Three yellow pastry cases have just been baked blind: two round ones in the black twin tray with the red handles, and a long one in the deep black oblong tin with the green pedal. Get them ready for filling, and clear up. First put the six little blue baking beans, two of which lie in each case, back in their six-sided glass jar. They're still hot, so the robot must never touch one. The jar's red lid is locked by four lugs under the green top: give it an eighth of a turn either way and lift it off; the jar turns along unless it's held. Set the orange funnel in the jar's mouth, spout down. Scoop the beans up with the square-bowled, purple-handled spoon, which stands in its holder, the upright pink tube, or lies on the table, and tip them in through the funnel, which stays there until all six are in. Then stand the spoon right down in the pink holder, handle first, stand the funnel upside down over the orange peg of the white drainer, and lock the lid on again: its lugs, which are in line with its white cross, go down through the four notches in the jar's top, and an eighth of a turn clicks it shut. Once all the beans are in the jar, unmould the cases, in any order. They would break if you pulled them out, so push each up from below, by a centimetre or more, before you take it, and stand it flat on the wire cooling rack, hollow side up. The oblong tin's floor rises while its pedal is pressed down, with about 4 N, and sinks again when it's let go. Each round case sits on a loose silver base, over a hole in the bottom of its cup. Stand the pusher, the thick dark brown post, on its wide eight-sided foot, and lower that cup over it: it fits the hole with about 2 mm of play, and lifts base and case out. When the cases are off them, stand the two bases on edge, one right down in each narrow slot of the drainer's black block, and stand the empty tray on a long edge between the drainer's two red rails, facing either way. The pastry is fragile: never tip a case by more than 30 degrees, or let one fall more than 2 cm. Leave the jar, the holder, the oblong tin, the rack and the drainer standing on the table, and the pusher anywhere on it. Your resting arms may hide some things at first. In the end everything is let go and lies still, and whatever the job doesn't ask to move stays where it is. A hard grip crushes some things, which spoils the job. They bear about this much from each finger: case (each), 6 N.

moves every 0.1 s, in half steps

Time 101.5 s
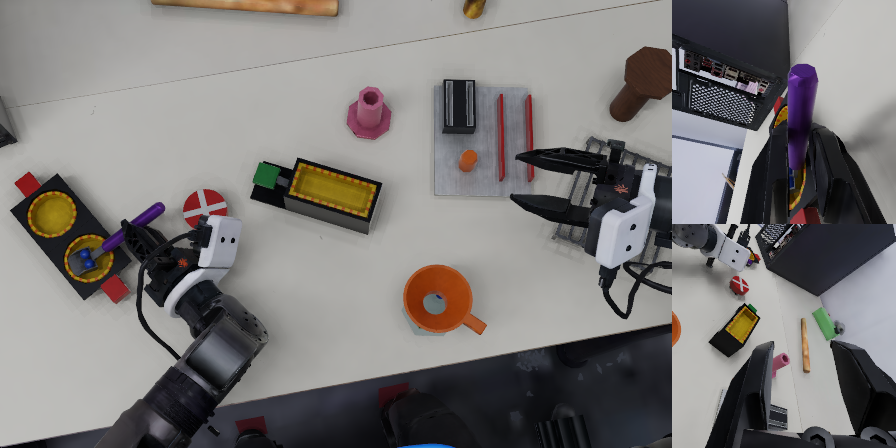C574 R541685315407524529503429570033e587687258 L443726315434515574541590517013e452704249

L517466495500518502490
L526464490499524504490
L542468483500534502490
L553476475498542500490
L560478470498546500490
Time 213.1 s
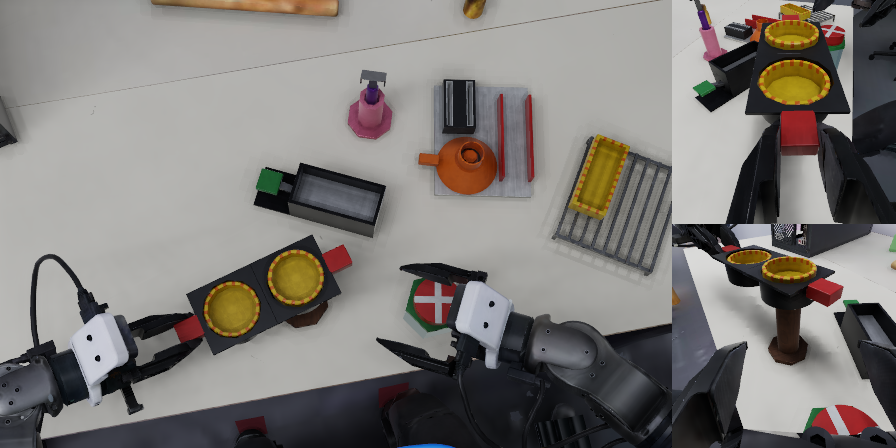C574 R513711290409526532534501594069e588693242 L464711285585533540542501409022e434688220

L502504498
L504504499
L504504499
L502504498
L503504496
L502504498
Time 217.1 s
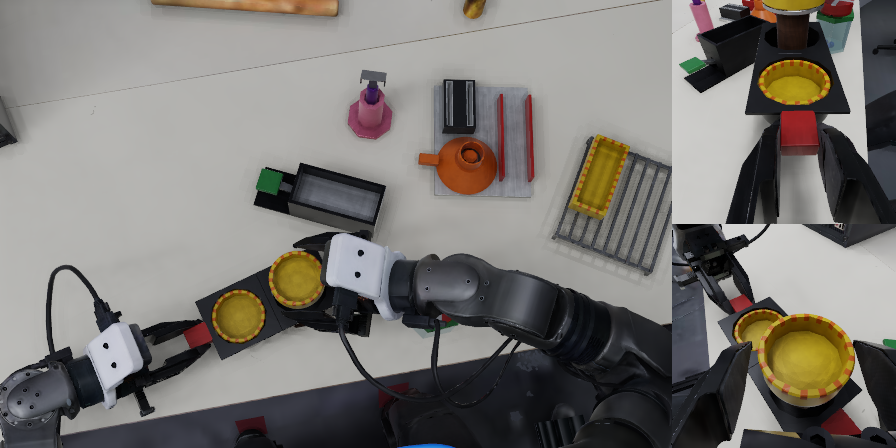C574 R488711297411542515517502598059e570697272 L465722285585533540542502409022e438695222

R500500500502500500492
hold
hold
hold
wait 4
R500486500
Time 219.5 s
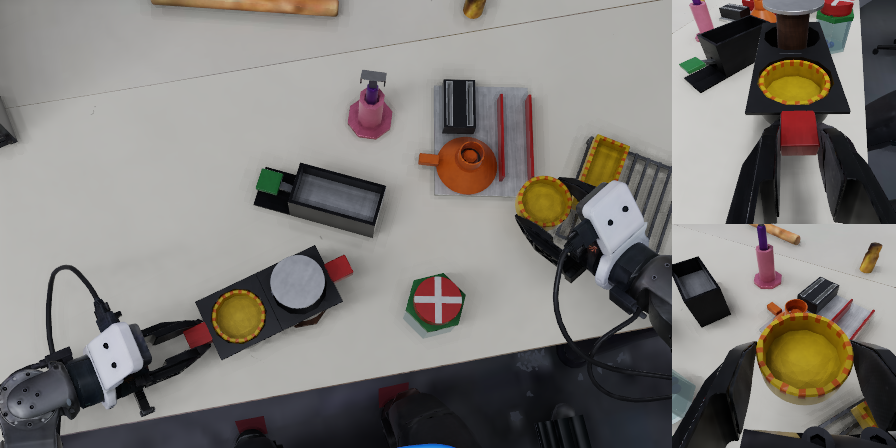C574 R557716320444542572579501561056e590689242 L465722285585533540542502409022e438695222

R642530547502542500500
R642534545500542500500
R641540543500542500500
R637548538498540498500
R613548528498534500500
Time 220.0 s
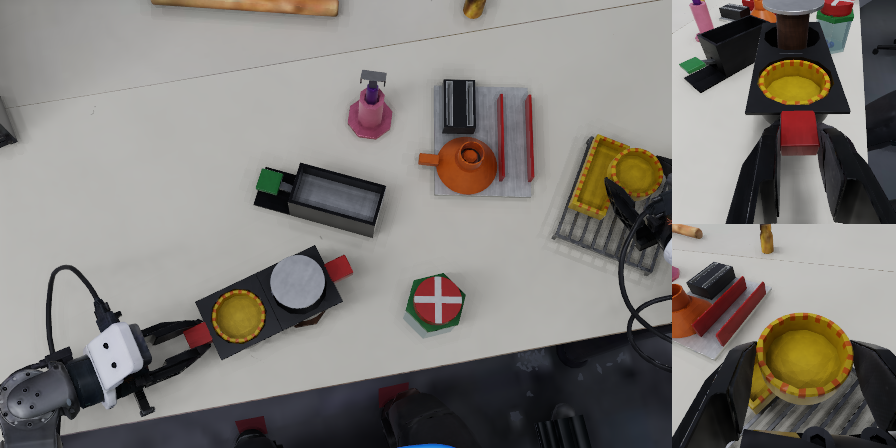C574 R585723330467541585593501535056e588693246 L465722285585533540542502409022e438695222

R590542518496526497500
R554528505496516497500
R529514499496508497500
R509504495
R506500499
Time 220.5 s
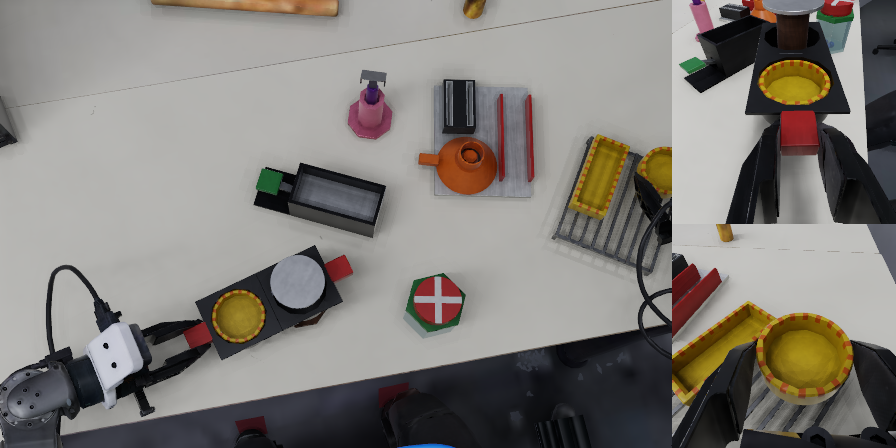C574 R593727332475542587596500527056e586694249 L465722285585533540542502409022e438695222

R504500499
R506500499
R504498499
R504498499
hold
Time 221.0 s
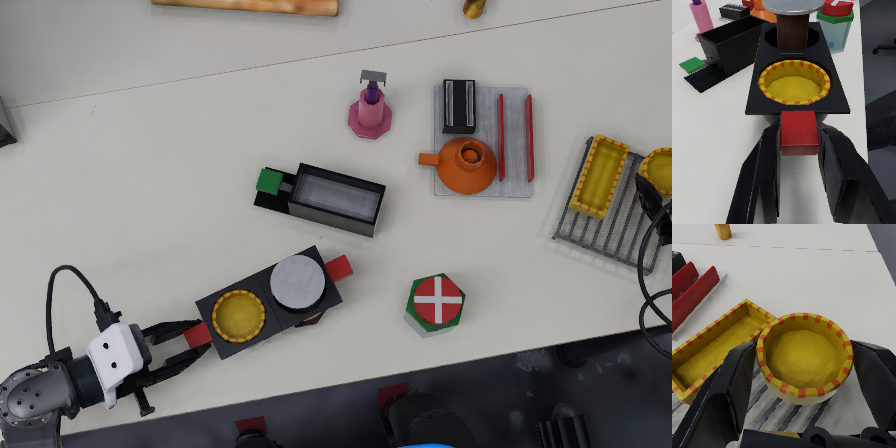C574 R594728331476543587596500527056e586694249 L465722285585533540542502409022e438695222

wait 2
R500506500
R500516500
R500522500
R496524499
R496520499
R496518499
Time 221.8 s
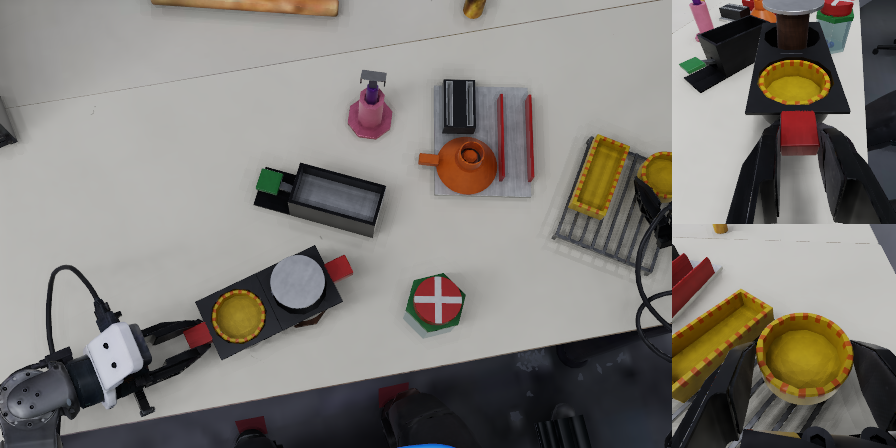C574 R594731331476542587597500526056e585696250 L465722285585533540542502409022e438695222

R496520499
R496520499
R496514501
R496510501
R494506501
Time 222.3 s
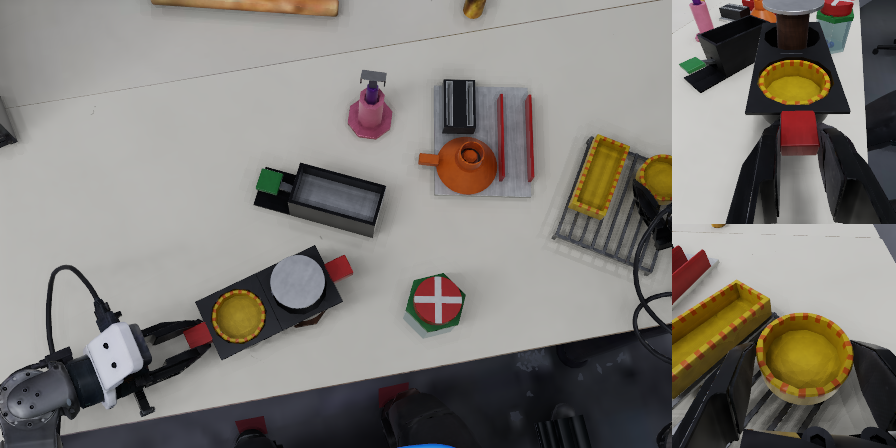C574 R595733331476542587597500526056e584697252 L465722285585533540542502409022e438695222

R494506501
R492504501
R494504501
R496502499
hold
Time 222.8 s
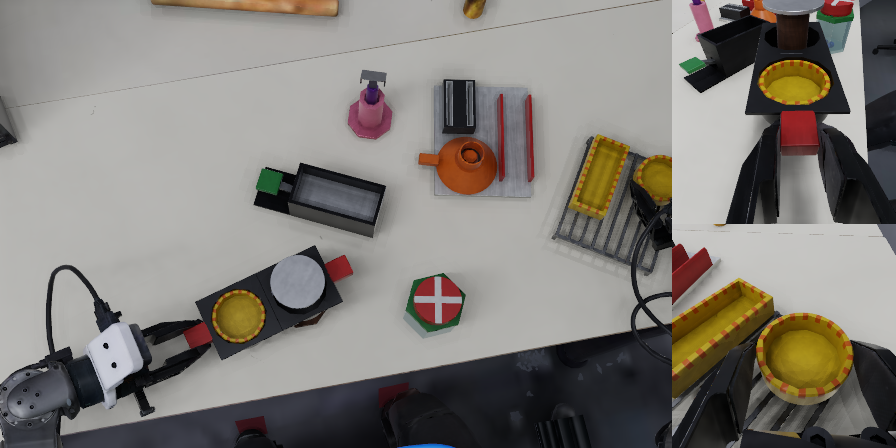C574 R594733331476542587596500527056e584697252 L465722285585533540542502409022e438695222

hold
R498502500500500500513
R498502500500500500513
R500500500500500500508
hold
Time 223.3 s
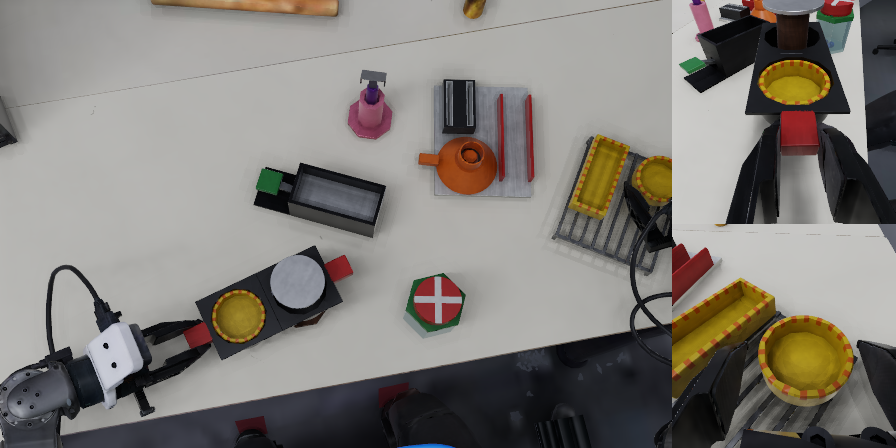C574 R594733331476542587596500527068e584697251 L465722285585533540542502409022e438695222

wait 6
R507490483
R512480466
R502456456504498499500
R487434457508498499500
R442422470517490493500
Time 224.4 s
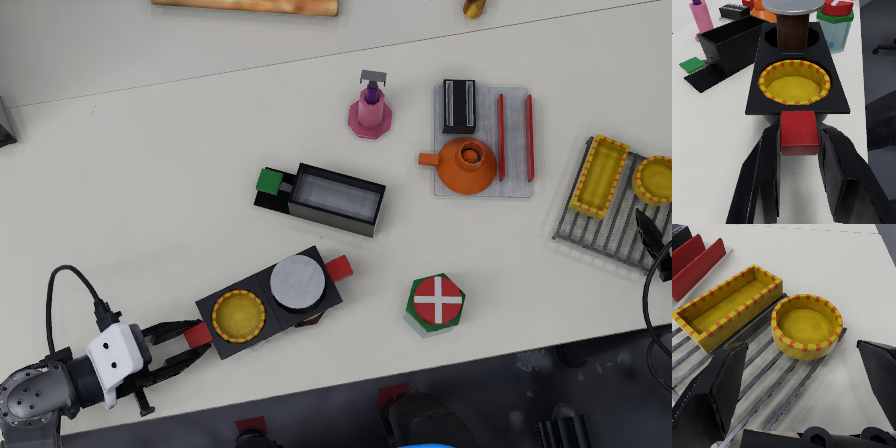C574 R594729322476544586596497529068e588693240 L465722285585533540542502409022e438695222

R405416483526486488500
R380418489531482485500
R376424486531480483500
R378434479535478476500
R379442475537476472500
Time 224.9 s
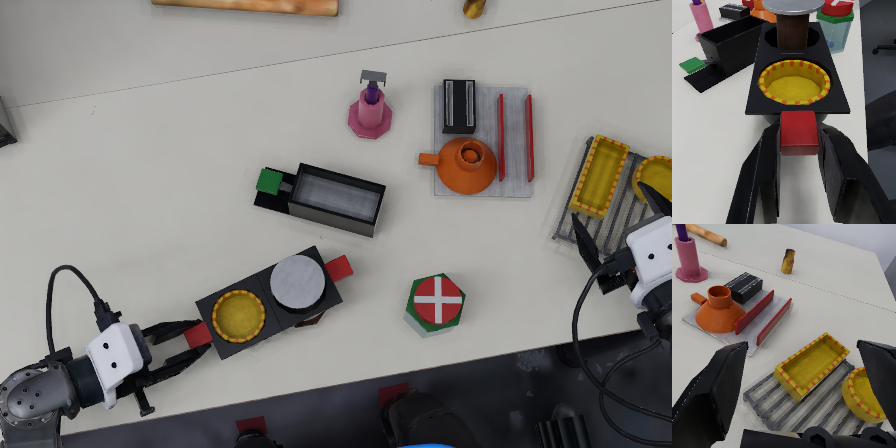C574 R570714318468530590589477540068e589690230 L465722285585533540542502409022e438695222

R374454466542472469500
R373460461544468467500
R372468455547466464500
R372472453547466462500
R369476451549464462500
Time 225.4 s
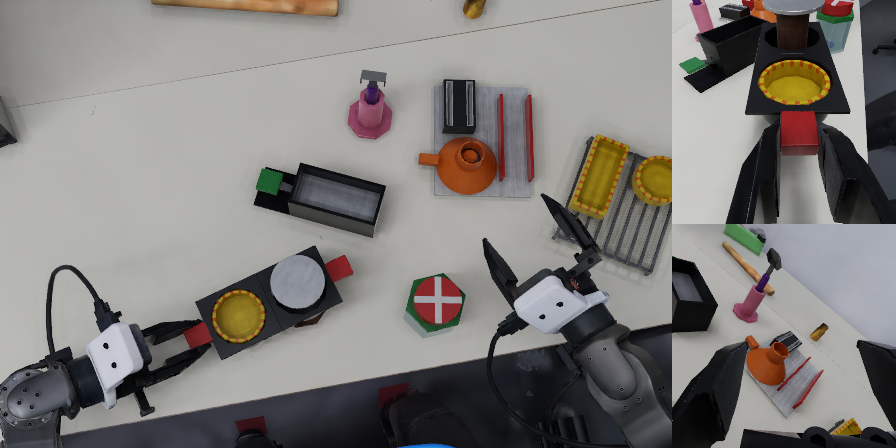C574 R543705311451510587567441545068e587693229 L465722285585533540542502409022e438695222

R369480449549464462500
R372488445550464460500
R376494444550464458500
R380502442552464458500
R384506441552462458500e469542529
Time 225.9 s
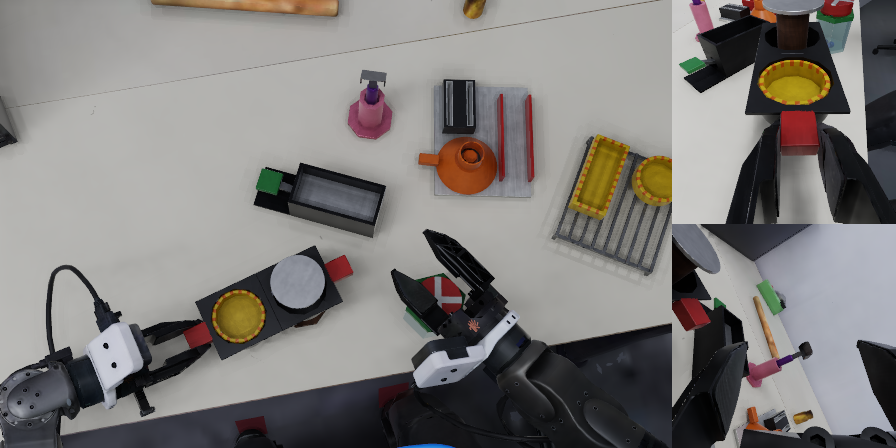C574 R516701301429497571533410529068e584699236 L465722285585533540542502409022e438695222

R409532439550462458500e478528522
R431554441548464456500
R457564446539468462500
R471558454533472471500
R485538469517482485500
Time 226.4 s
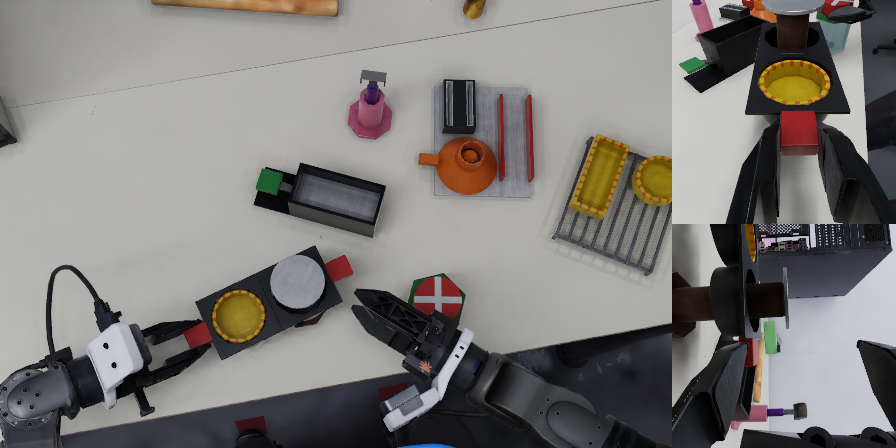C574 R504711291414499552502400502068e582702240 L465722285585533540542502409022e438695222

R491518482507490495500
R494502491
R495498493
R495498493
R495498493
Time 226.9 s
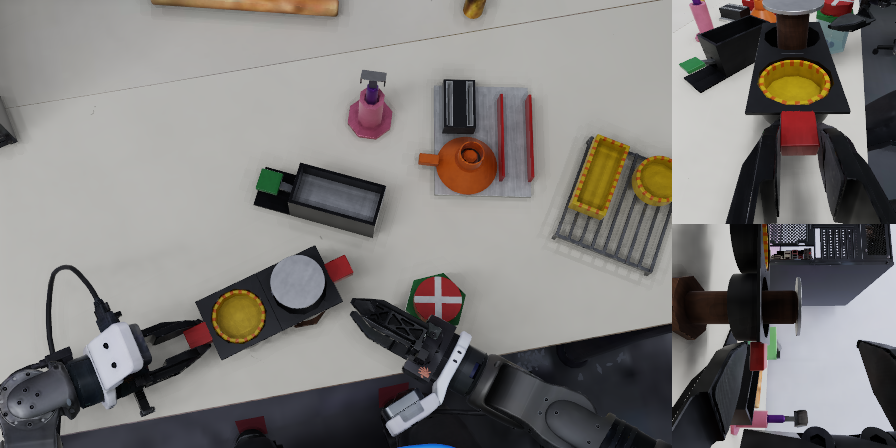C574 R504712290413500550500400500068e582701241 L465722285585533540542502409022e438695222

R495498495
R496498497
hold
hold
hold
R500498500500502500460
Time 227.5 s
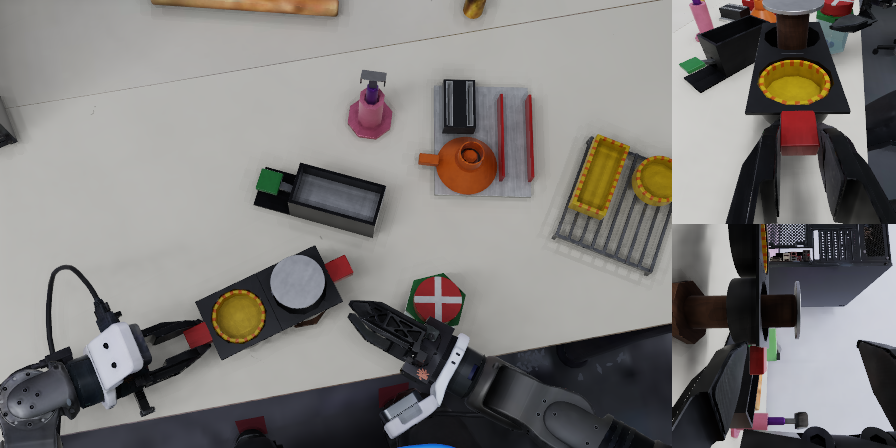C574 R503712289413499549501400501062e582702241 L465722285585533540542502409022e438695222

R500498500500500500460
R500500500500500500462
R500504500500500498482
R502504502500502498493
hold
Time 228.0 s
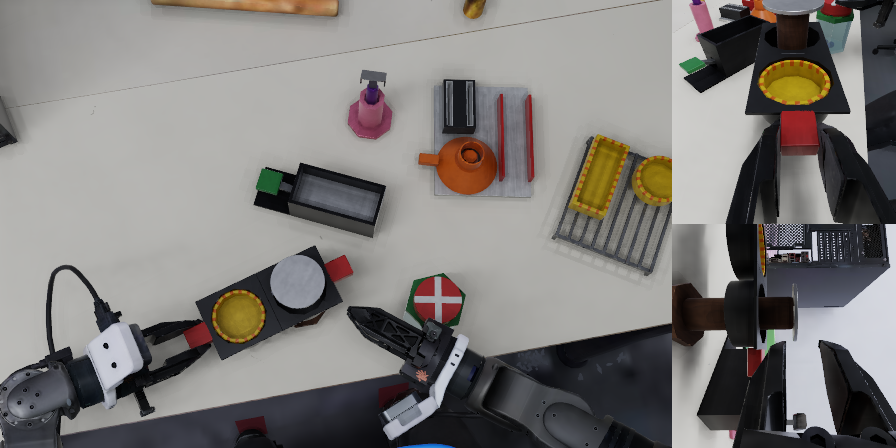C574 R503711289413499549501400500018e582702241 L465722285585533540542502409022e438695222

hold
hold
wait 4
R487498506
R474498512
R465498516
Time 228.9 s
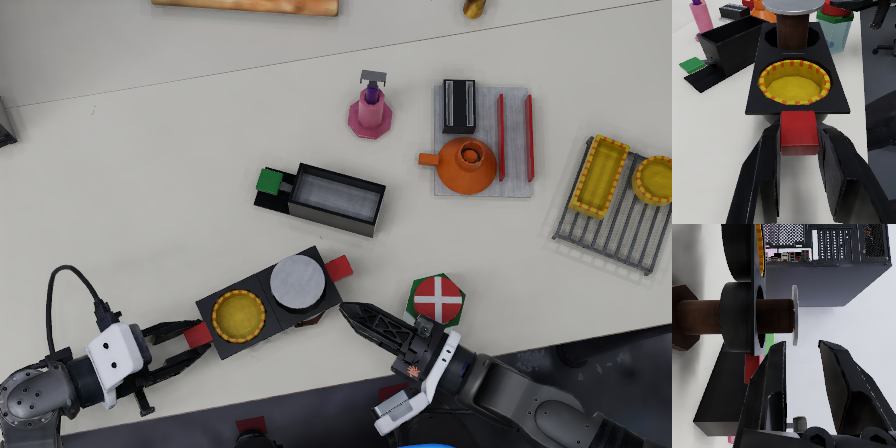C574 R500711290413499550502400500018e580704242 L465722285585533540542502409022e438695222

R466502518498498500500
R469502517
R471502517
R480502511
R491502505
